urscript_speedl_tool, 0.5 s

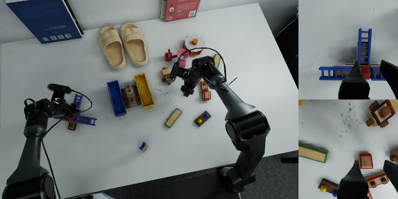R 173 865 329, -5 100 5, 37 -3 93, 51. L -332 843 218, 6 96 26, 98 -1 -19, 47. Camera 930, 0 96 29, 100 0 0

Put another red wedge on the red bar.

speedl(in_tool([-0.018, 0.001, 0.004, 0.02, -0.07, -0.01]), a=5) # right
rq_move(121) # right
speedl(in_tool([0.000, 0.000, 0.000, 0.00, 0.00, 0.00]), a=5) # left
rq_move(134) # left
